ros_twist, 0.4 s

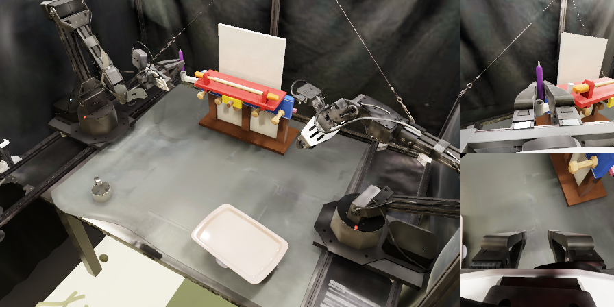R 64 -266 214, 18 55 -82, 96 -28 2, 29. L 192 223 260, 91 -34 25, -37 -93 7, 11. Camera -682 -461 855, 64 36 -68, 49 -87 0

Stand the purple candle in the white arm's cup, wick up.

right_twist: {linear: {x: 0.000, y: 0.000, z: 0.000}, angular: {x: 0.00, y: 0.00, z: 0.00}}
right_gripper: {position: 0.029}
left_twist: {linear: {x: 0.000, y: -0.002, z: -0.001}, angular: {x: -0.01, y: -0.01, z: 0.01}}
left_gripper: {position: 0.000}
